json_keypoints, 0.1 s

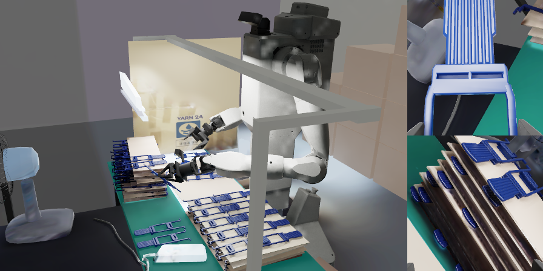R 362 -228 199, 85 46 -26, 51 -59 63, 71. L 589 97 190, 81 -46 -37, -58 -51 -63, 56. Camera 950 1645 960, -31 -89 -34, -94 33 0
{"right": {"points": [259.7, -283.2, 230.2, 338.1, -201.2, 169.9, 384.9, -254.9, 227.2]}, "left": {"points": [492.0, 152.3, 234.0, 566.7, 77.5, 165.6, 611.1, 116.5, 214.0]}}

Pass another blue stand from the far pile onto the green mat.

{"right": {"points": [240.2, -304.2, 221.9, 321.8, -226.1, 160.4, 367.4, -287.8, 212.1]}, "left": {"points": [506.0, 151.2, 227.7, 591.9, 88.9, 166.3, 619.7, 120.3, 193.9]}}
